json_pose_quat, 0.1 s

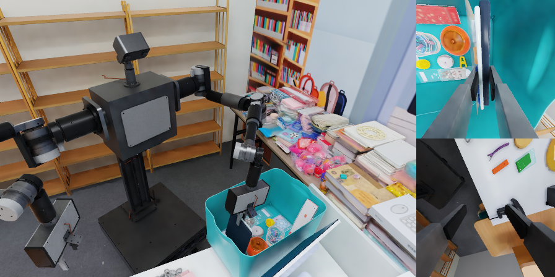R 436 -469 301, 0 0 -100, 72 -69 0, 54. L 662 40 214, -2 -17 -98, -23 -96 18, 12. Base. Camera 1009 -461 997, -60 57 -56, 69 72 0
{"right": {"position": [0.436, -0.469, 0.301], "rotation": [0.001, -0.920, -0.392, 0.001], "gripper": 0.054}, "left": {"position": [0.662, 0.040, 0.214], "rotation": [0.088, 0.989, -0.115, -0.002], "gripper": 0.012}, "base": [0.000, 0.000, 0.000]}

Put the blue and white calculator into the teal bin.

{"left": {"position": [0.664, 0.039, 0.178], "rotation": [0.085, 0.990, -0.114, -0.010], "gripper": 0.000}}
